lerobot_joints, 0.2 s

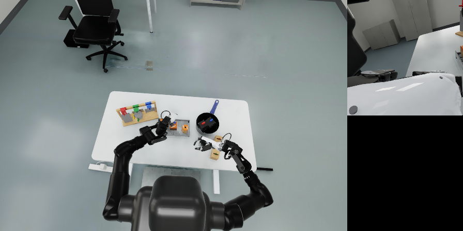R joints 28 -45 55 93 -38 32 -26, 352 -125 116, -29 95 -10, 91 24 -33, 23, tips -54 115 196, -56 176 187, -63 128 153, -84 130 144, -104 131 134. L joints -75 4 -14 -57 86 -26 33, 534 27 64, -7 -34 -94, 96 -26 2, 6, tips 38 134 189, 46 174 196, 56 130 159, 76 134 150, 96 137 141. Camera 67 10 1147, 43 2 -90, 7 -100 2
{"right_j1.pos": 27.9, "right_j2.pos": -44.9, "right_j3.pos": 54.9, "right_j4.pos": 92.9, "right_j5.pos": -37.8, "right_j6.pos": 31.6, "right_j7.pos": -26.1, "right_grip.pos": 24, "right_thumb_x.pos": -53.7, "right_thumb_y.pos": 115.5, "right_thumb_z.pos": 196.3, "right_index_x.pos": -55.7, "right_index_y.pos": 175.7, "right_index_z.pos": 187.2, "right_middle_x.pos": -63.5, "right_middle_y.pos": 128.2, "right_middle_z.pos": 152.5, "right_ring_x.pos": -83.9, "right_ring_y.pos": 130.4, "right_ring_z.pos": 144.1, "right_little_x.pos": -103.5, "right_little_y.pos": 130.9, "right_little_z.pos": 133.8, "left_j1.pos": -74.7, "left_j2.pos": 3.7, "left_j3.pos": -13.8, "left_j4.pos": -56.7, "left_j5.pos": 86.1, "left_j6.pos": -26.1, "left_j7.pos": 32.7, "left_grip.pos": 6, "left_thumb_x.pos": 37.8, "left_thumb_y.pos": 133.8, "left_thumb_z.pos": 189.0, "left_index_x.pos": 45.5, "left_index_y.pos": 173.5, "left_index_z.pos": 195.8, "left_middle_x.pos": 55.6, "left_middle_y.pos": 130.4, "left_middle_z.pos": 158.9, "left_ring_x.pos": 75.7, "left_ring_y.pos": 134.4, "left_ring_z.pos": 150.0, "left_little_x.pos": 95.5, "left_little_y.pos": 137.3, "left_little_z.pos": 140.7}

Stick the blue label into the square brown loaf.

{"right_j1.pos": 27.9, "right_j2.pos": -44.9, "right_j3.pos": 54.9, "right_j4.pos": 92.9, "right_j5.pos": -37.8, "right_j6.pos": 31.6, "right_j7.pos": -26.1, "right_grip.pos": 29, "right_thumb_x.pos": -53.7, "right_thumb_y.pos": 115.6, "right_thumb_z.pos": 196.3, "right_index_x.pos": -55.7, "right_index_y.pos": 174.9, "right_index_z.pos": 187.3, "right_middle_x.pos": -63.5, "right_middle_y.pos": 128.2, "right_middle_z.pos": 152.5, "right_ring_x.pos": -83.9, "right_ring_y.pos": 130.4, "right_ring_z.pos": 144.1, "right_little_x.pos": -103.5, "right_little_y.pos": 130.9, "right_little_z.pos": 133.8, "left_j1.pos": -74.1, "left_j2.pos": 3.5, "left_j3.pos": -13.5, "left_j4.pos": -56.7, "left_j5.pos": 86.4, "left_j6.pos": -25.5, "left_j7.pos": 32.6, "left_grip.pos": 0, "left_thumb_x.pos": 37.8, "left_thumb_y.pos": 133.5, "left_thumb_z.pos": 189.2, "left_index_x.pos": 45.5, "left_index_y.pos": 173.6, "left_index_z.pos": 195.8, "left_middle_x.pos": 55.6, "left_middle_y.pos": 130.4, "left_middle_z.pos": 158.9, "left_ring_x.pos": 75.6, "left_ring_y.pos": 134.4, "left_ring_z.pos": 150.0, "left_little_x.pos": 95.5, "left_little_y.pos": 137.3, "left_little_z.pos": 140.7}
